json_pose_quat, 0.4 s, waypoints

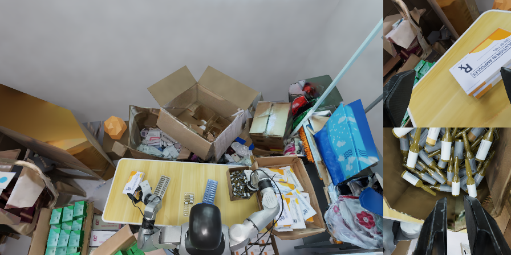R 264 -249 125, -3 11 -99, 13 -98 -11, 14. L 235 382 144, 46 81 -36, 66 -58 -48, 81. Camera -87 45 1249, 57 3 -82, 5 -100 0
{"right": {"position": [0.264, -0.249, 0.125], "rotation": [0.055, -0.996, -0.068, 0.013], "gripper": 0.014}, "left": {"position": [0.235, 0.382, 0.144], "rotation": [0.405, -0.796, -0.210, -0.398], "gripper": 0.081}}

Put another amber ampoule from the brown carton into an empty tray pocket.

{"right": {"position": [0.267, -0.247, 0.084], "rotation": [0.054, -0.996, -0.066, 0.006], "gripper": 0.013}, "left": {"gripper": 0.082}}
